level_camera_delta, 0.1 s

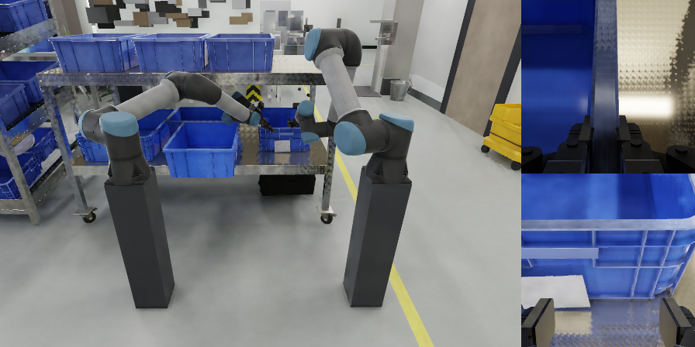R 209 546 1657, 0 58 81, 100 0 0, 60. L 63 608 1796, 74 68 1, 1 1 -100, 10. Camera 758, 0 45 89, 100 0 0

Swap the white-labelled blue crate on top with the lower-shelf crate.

R500497499501500500501 L499503503500500500490
